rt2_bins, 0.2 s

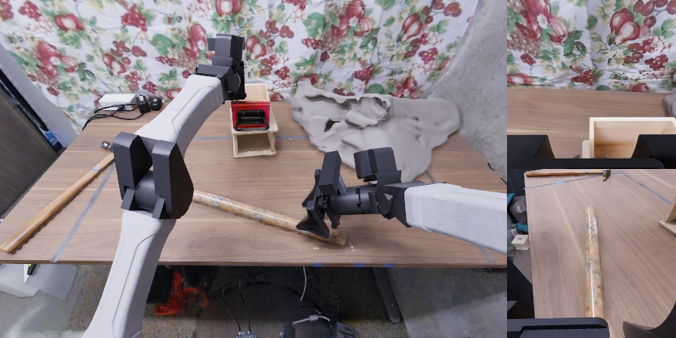R 302 -96 66, 30 80 -53, 94 -35 0, 64. L 660 90 192, 91 3 -41, 4 -100 1, 27. Camera 6 23 545, 69 1 -73, 0 -100 -1

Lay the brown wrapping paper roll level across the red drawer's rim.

0 127 129 114 128 128 130 36 128 128 130 128 128 128 165
